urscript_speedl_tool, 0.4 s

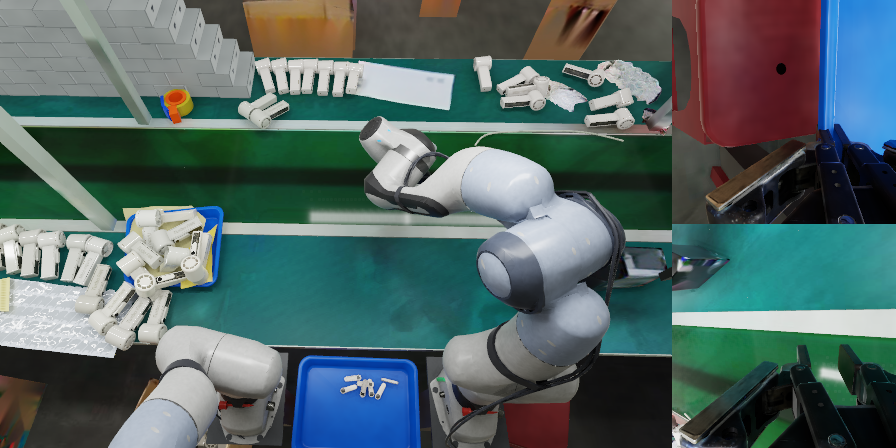R 277 1005 587, 60 79 -12, -78 61 11, 29. L 43 1234 -43, -10 84 53, 3 -53 85, 7. Camera 1208, -1 89 46, 100 1 0

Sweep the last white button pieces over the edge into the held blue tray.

speedl(in_tool([0.000, 0.000, 0.000, 0.00, 0.00, 0.00]), a=5) # right
rq_move(171) # right
speedl(in_tool([0.014, 0.098, -0.130, 0.00, 0.00, 0.00]), a=5) # left
rq_move(255) # left
